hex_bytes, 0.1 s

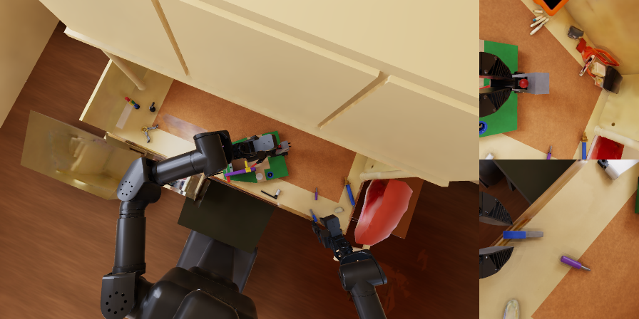R 361 1094 -160, -13 93 35, 94 0 35, 28. L 133 939 154, 65 74 16, 22 3 -98, 10. Camera 1126, 0 99 12, 100 0 0

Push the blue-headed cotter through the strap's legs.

7FE804811800800800B18800800800800800800FFF
